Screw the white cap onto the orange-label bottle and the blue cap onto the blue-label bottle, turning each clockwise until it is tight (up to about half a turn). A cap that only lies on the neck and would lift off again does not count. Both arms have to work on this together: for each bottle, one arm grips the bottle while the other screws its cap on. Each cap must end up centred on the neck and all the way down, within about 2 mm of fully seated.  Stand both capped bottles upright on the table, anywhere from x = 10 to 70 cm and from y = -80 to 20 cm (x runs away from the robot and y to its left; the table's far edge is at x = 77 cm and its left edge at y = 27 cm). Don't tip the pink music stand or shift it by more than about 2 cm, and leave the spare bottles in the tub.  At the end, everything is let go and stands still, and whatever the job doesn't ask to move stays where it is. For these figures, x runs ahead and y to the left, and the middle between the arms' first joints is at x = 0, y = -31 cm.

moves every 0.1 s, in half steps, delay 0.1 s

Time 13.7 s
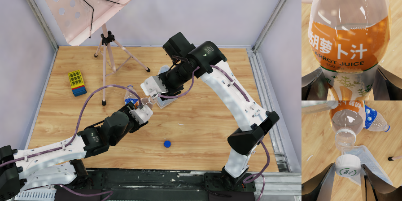C560 R506670352440580495447465578029 L484701353550537578563547438049

R486526487501502506490
R484512490504502507490
R484506490505500506490
R485502492505500504490
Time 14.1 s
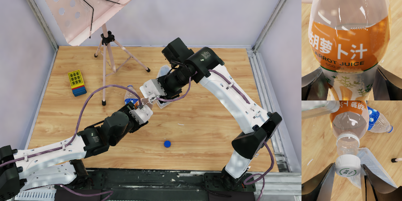C560 R505674352439579496449465579029 L484701353550537578563547438049

R486506491
R486514491
R484520490
R479526491
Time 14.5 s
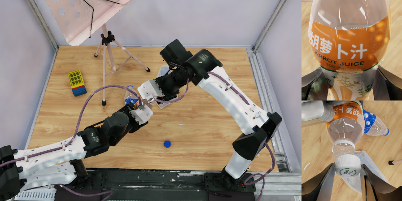C560 R503675352438578496450464579029 L483702353549539578562547438049

R476528492 L505492502
R480520497500506500490 L507488501
R487510500496512500490 L509488500
R489502501479532499490 L512486501502504495490
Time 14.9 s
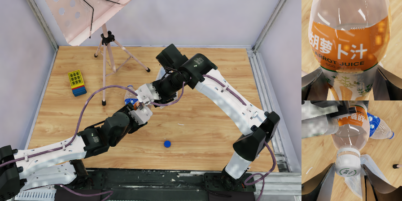C560 R501679350438578495451466580029 L482703353547540579562548438049

R489502501463550499490 L512486501502504495490
R490502503451564496490 L510486502502504495490
R488504504442572497490 L510488502
R488504502440574498490 L509488500
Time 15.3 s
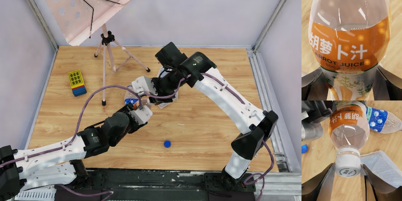C560 R501678350438579497470480593029 L482703353547540579562548438049

R488506502437576497490 L511490499
R488506499436576498490 L509490500
R488504499436578498490 L507490501
R489504501436578499490 L507492501
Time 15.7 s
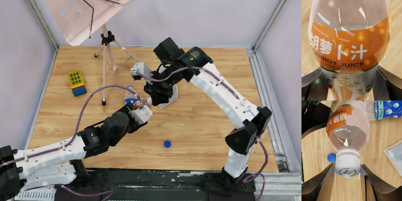C560 R500679351439579497506508599029 L483703353548539578562547438049

R489504501436578499490 L504492500
R488502504436578499490 L503492501
R489504506436578498490 L499494503
R488504506436576498490 L497496504
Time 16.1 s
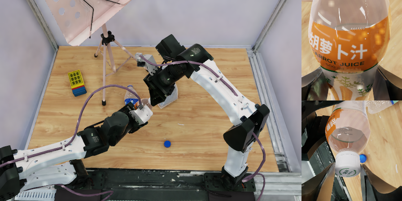C560 R501678350439579497542536584029 L484702353550539577562546437049

R488506506436576498490 L497498504
R488508506436578498490 L496498502
R487508505436578498490
R488512504436578498490
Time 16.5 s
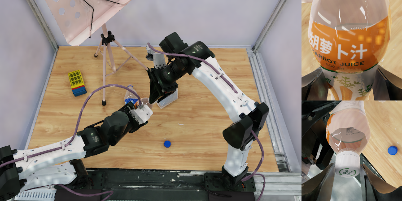C560 R501677351439579496568555549029 L484702353550538578562546437049

R488514504436578498490 L496504500
R488510504431586498490 L496504500
R489506506426592496490 L496502502
R491506505421600496490 L494506501
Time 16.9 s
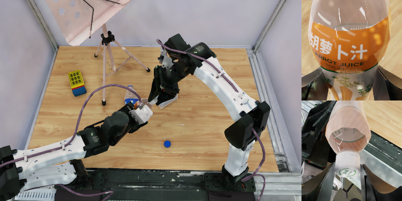C560 R500679351439579494579562502029 L483702353549539578562547437049

R491506505416606494490 L489508501
R491506505411610494490 L489508501
R489506506407614495490 L489510501
R490510507405616495490 L488512502
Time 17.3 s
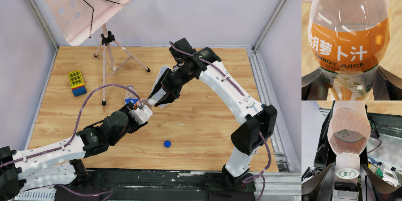C560 R501678351438578495569551448030 L484702353551539577562546436049

R491510505404616494490 L490514503
R497504506427588495490 L490512503
R500498509451560496490 L490512503
R503500510470536498490 L488516499
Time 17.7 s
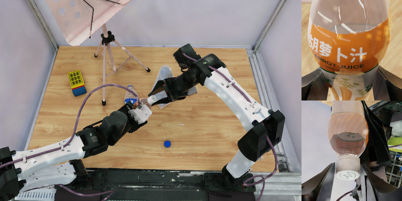C560 R501678351437578495537524410029 L484701353551537578563545437049

R503504505480522497490 L489520497499498507490
R504506503487516496490 L489522497497498508490
R505508504488514495490 L489522497496498509490
R505508504491512496490 L489522497497498511490
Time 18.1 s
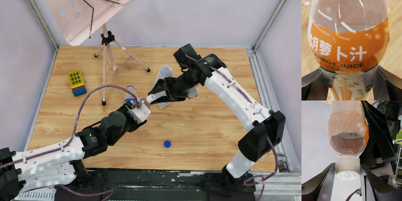C560 R500677351436577495530519407029 L483701354552535578564545438049

R505508504491512496490 L489522497497498511490
R505508504491512496490 L491522496497498511490
R504508503491512496490 L491520496496498509490
R504508503493510495490 L491520496496500509490
R504506503495506496490 L491520496496500509490
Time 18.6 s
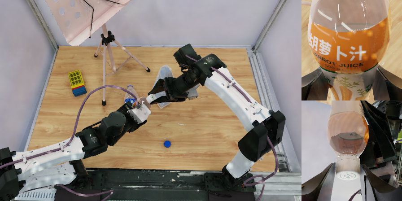C560 R500678351437577494528516405029 L483701354551535579564545438049

R504504503498504496490 L492518497497500508490
R504504503 L492516497497500508490
R504502503 L492516497497500508490
L492514497497500508490
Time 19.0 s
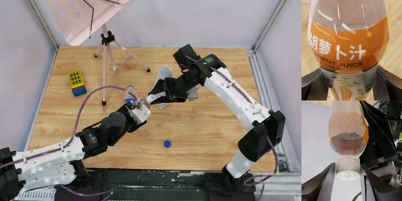C560 R501678351438578494526514404029 L483701354551535578564545438049

L493514499497500506490
L493512499498500505490
L495510498
L495510498
L495510498
L495510498
L496510497
L496510497
L496508497
L497508499
L497508499
L497508499
L497508499
L497506499
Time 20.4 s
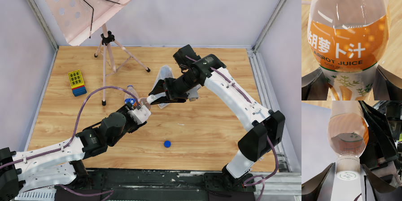C560 R501679351438579494526513404029 L483701353551535578563546438049

L497506499
L497506499
L499506498
L499506498
L499506498
L499506498
R500498500501500502524 L499506498
R500500500500500500524 L499506498
R512484501500500500523 L499506498
R518468491 L518464509505498484490
R528450481497494499500 L554406526514500459490
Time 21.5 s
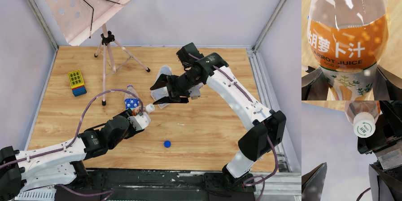C560 R503677355438578498522515404052 L478713350544551574554551433049

R538446473496492500500 L574388534515502451490
R539442471498490501500 L590380539514506445490
R534440466503488505500 L600384540513510443490
R529432465507486510500 L605388540512510442490
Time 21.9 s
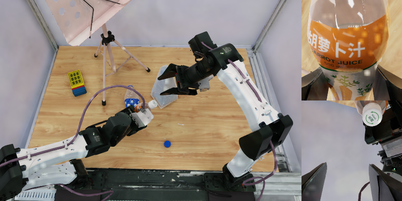C560 R510666358437577505517521404052 L482709353546548575556550433049

R524434467515484510500 L614384542515512438490
R510452463511482508500 L597390535515510442490
R507450465518482509500 L603386537518512439490
R499460464517482507500 L592388533519510441490
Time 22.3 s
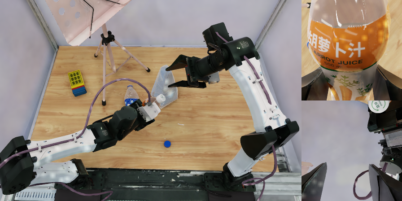C560 R516656359434574513516531406052 L491705356553544572557544431049

R501458472525482505500 L607386541523510436490
R501456477533480503500 L615384543526510432490
R495468478526480502500 L598386537524510438490
R492478481521482501500 L585382528523510441490
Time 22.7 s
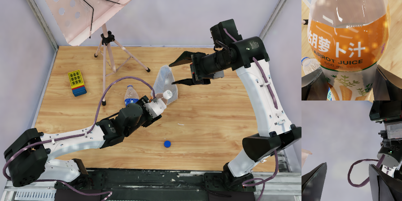C560 R518650359432571520518542411052 L500705360559537572560540431049

R489482492528482497500 L591378527526510437490
R487488493523484497500 L581382525523508441490
R489484501533482494500 L596392529524510438490
R488488511540482490500 L600400527525508435490
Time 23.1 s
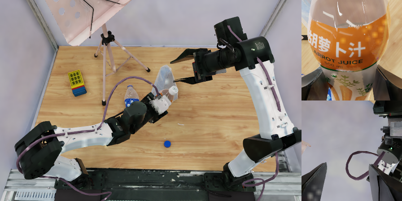C560 R519647359432569524521551417052 L507703364563529573562538431049

R483490520549480486500 L615398530527508427490
R469510539551478480500 L619412528524508424490
R454528551550476474500 L614416528523506423490
R455530544538478478500 L586402523523504427490
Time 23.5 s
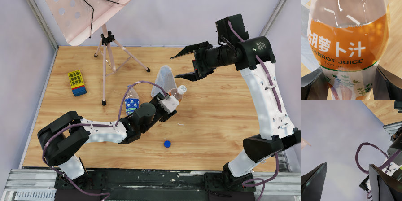C560 R519645363434567535528564429052 L519708368566520572565533431049

R444550545522482482500 L576404519519502429490
R442564544508486485500 L566408515516500431490
R432576542502486487500 L571422519511498431490
R441568529499486489500 L555426514510498441490
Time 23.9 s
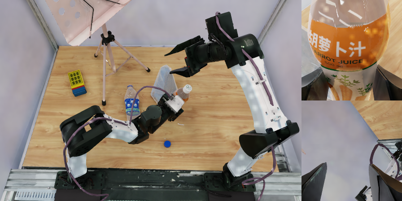C560 R515650371438568539536569437052 L528711371568510573569525432049

R441578524491490491500 L548438513507498444490
R440586518481492494500 L547440516505496445490
R431600516475494495500 L554450521503496444490
R438590510476494497500 L546448514504498451490
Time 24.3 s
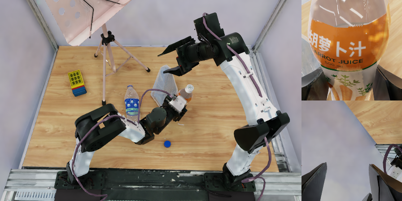C560 R510657376439570537538566435052 L533717373566506575573517434049

R441588504472494499500 L537452510503498453490
R446576497473496500500 L534448509504498455490
R446572492473496500500 L536456508505498457490
R444572489473494500500 L532466506502500461490
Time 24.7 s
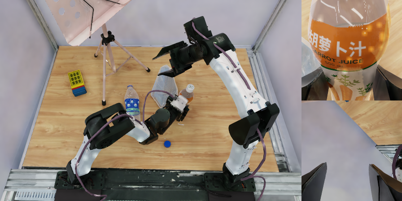C560 R506666380440574531536560428052 L536721376564505577576511436049

R446568483474492502500 L528474501502502465490
R453558479479492502500 L524476499500502470490
R460546476483490502500 L523482497500504475490
R462536475487488500500 L520488494501504477490
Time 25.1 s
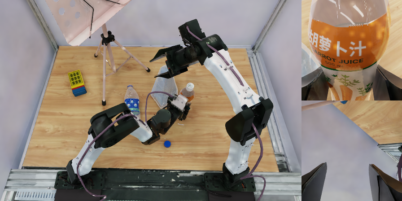C560 R503671382440576527534554423052 L538721377562500578578506438049

R464534474488488499500 L519494492501506479490
R464534474488488499500 L519498492501506479490
R466530473491488500500 L519502492500506482490
R465530471491488500500 L516506492499506485490
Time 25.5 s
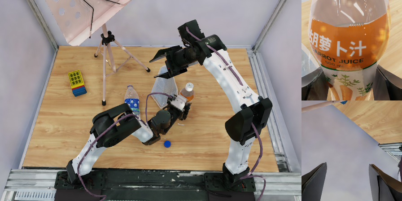C560 R503672382440576526533553422052 L538721377562497579579504438049

R469528476491488500500 L516508492498506488490
R483524484493492499500 L513508491496506488490
R495514496 L513508491497506490490
R502506499 L513508491497506490490
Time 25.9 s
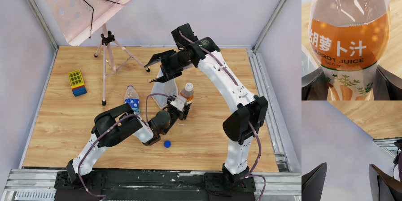C560 R498676379439577520537550422052 L538721378562495579579503439049

R503498501 L513508491497506490490
R503496501 L513508491497506490490
R503496501 L513506491495506491490
R503496501 L511506492495506496490
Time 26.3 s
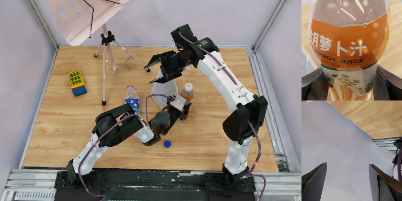C560 R498676378439577520537550422052 L539721378561493579579501438049

R502496499 L509506491496504497490
R502496499 L509508491
R502496499 L507506492
R502496499 L505506493
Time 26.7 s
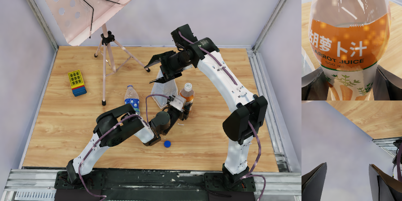C560 R498676378439577520537550422052 L539721377562492578578498438049

R502496499 L503504496
R501496497 L501502497
hold
R499496498
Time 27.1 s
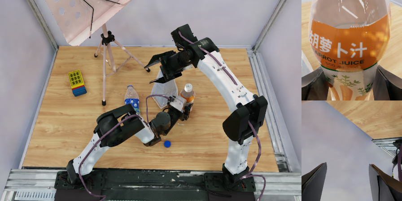C560 R498676378439577520538550422052 L540721377562492578578497437049

hold
R502496499
R502496499
hold
L498502501501500502538
L498502501501500502538
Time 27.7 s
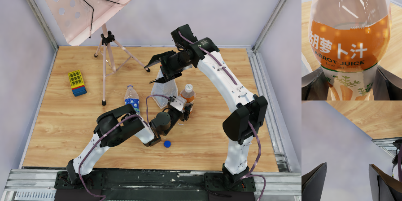C560 R498676378439577520538550422052 L540721377563492577578497437050

L498502501501500502535
L497472506505498493500
L498446510510496484500
L499442512511496483500
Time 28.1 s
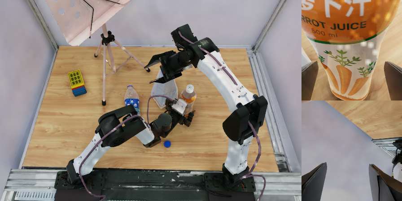C560 R498676378439577520538550422052 L540730375565502576576501435086

L498444510510496484500
R513484491508496498500 L486434491510496484500
R526470480515488494500 L473428474509496486500
R541460465522482491500 L454426456504496491500
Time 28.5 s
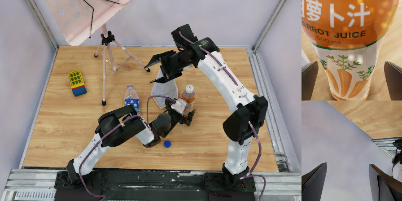C560 R498675378439576520539551423052 L539727374565499576576500435086

R552456457528476488500 L447424446502496495500
R554462461527478486500 L450436452
R560474455526476482500 L444468471492492506500
R563486447526472477500 L440502489480488517500
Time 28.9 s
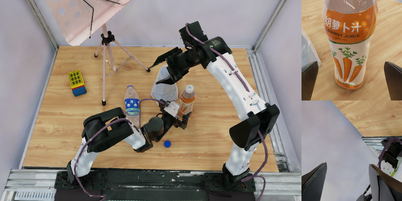C560 R504667371438575524548560436052 L532716366565496576576499435086

R552500457520476478500 L447524498479488520500
R555516449517474476500 L447534503474486523500
R556530443515472472500 L443548507469484527500
R549538452511476474500 L444552509471484526500
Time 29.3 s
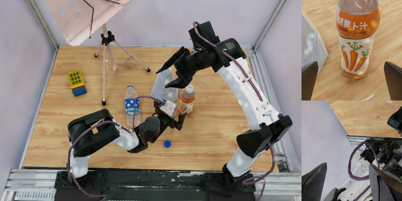C560 R511663362440576526560564451052 L527715364563505577577499437086

R549542447508472473500 L440546511470482525500
R549546443508470471500 L439546509467482524500
R545552447503472471500 L441546508469482523500
R544560441502470470500 L442538510468482521500
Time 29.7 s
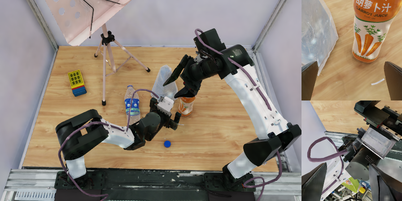C560 R517666353445580522572560464052 L520718364558521579581499441086

R543564439500468470500 L443530512470480520500
R539566441499470471500 L449524511471482518500
R539568441496468471500 L454510515472480515500
R537572442495466469500 L455502517471478513500
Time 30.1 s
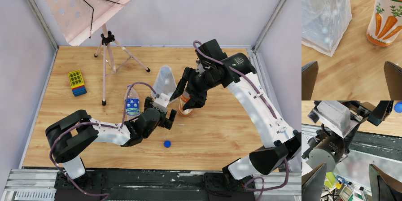C560 R523673344451586516582552476052 L513722365551536578584499446086

R536570447494468471500 L458500515472480512500
R536576447493466470500 L455500517470478511500
R538578448493464470500 L452502516466476513500
R535568455494468471500 L456502514470478511500
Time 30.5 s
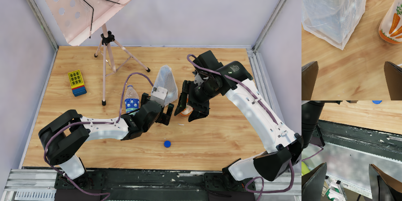C560 R527682336459591508590542489052 L508721367542547578589497454086

R535572455494466471500 L454500515467478510500
R535576455493462470500 L448502513463478511500
R529566465493468474500 L456502512469480510500
R527570470495464473500 L452504512466478509500
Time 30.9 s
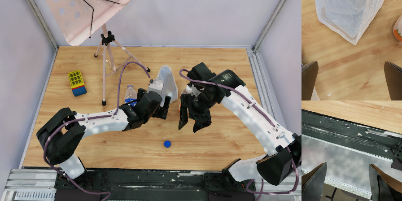C560 R531692328469595499595531505052 L503720371533558574593494463086

R527574474495460473500 L447514507461478511500
R524588476496454471500 L439520509456474514500
R518592482498450470500 L434526512452472516500
R504592500501448472500 L428542501448472518500
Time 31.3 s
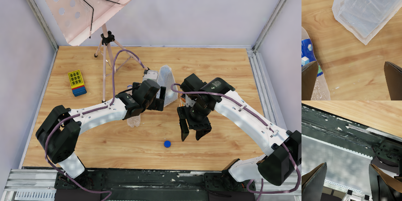C560 R534701322479598492595522523052 L497717375525568569596491474086

R495594512504446473500 L425550490445472520500
R481592524507446478500 L424546484446472517500
R471594531509444479500 L424540481446472517500
R478570527508460485500 L443532478459480512500
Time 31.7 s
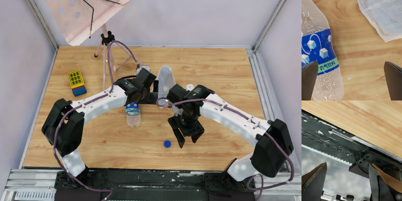C560 R532713322491599490587513548052 L489720377513582556599492489086

R473568530509464486500 L447530476461480511500
R468564530511466487500 L450528474461482511500
R464566530511466487500 L451522480463482511500
R460564528510468488500 L453520484467482510500
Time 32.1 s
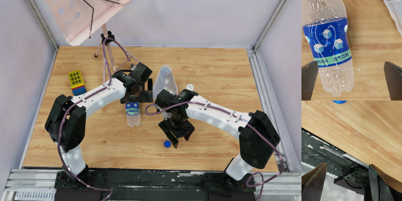C560 R526722326496600493576508564052 L482722376506590543600494498086

R463552528510476493500 L458520479470484511500
R467540528511482494500 L466518477473486509500
R469530527509484495500 L472516481477488508500
R472526524509486495500 L473514483480490508500
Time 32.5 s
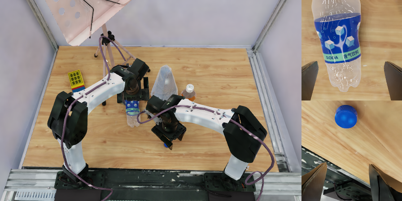C560 R521729327498600496567504574052 L478723375502594535600496505086

R477524521506490495500 L475512486481490508500
R482524518505490493500 L477512487483490507500
R483522516505492493500 L477512487483490507500
R483520516505492493500 L477514487484492508500
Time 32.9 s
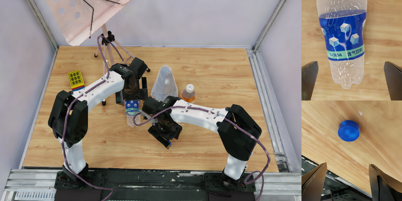C560 R518732329497600498563503577052 L477723375501595531600496507086

R485520515505492493500 L478512489484492508500
R489518513503494494500 L480512488486492507500
R493516513503496492500 L481510490488494506500
R496512509503498492500 L483510489488494506500
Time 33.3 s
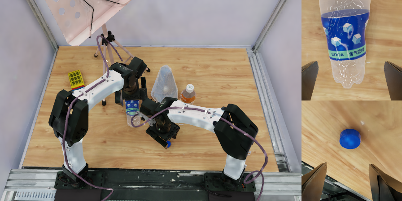C560 R516733330497600500561502579052 L476724375501596529600497509086

R497510508503498492500 L484510490489494506500
R499510507501500493500 L484510490490494507500
R499510507501500493500 L485510492490496507500
R501510506501500493500 L487508493490496507500
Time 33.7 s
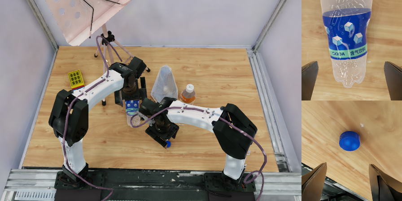C560 R516734331498600500560501580052 L476724374500596528599497510086

R502506504 L490506494494498505500
L493502495
L496500497
hold
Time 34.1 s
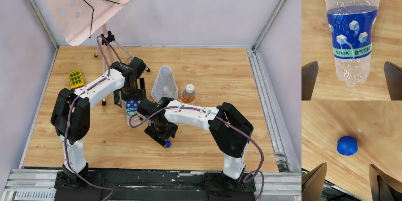C560 R515735332500600501560499580052 L474725373497597524599500511086

R503500496
R503500496
R503500496
hold
hold
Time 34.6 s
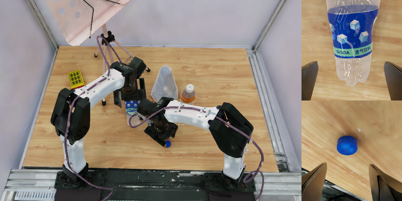C560 R515735332500600501560499580052 L474725373497597524599500511086

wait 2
R501508497 L501508502485498497500
R503516496499498498500 L501518502468498494500
R504524495 L503526501453498493500
R508532494496496497500 L503534489441500490500
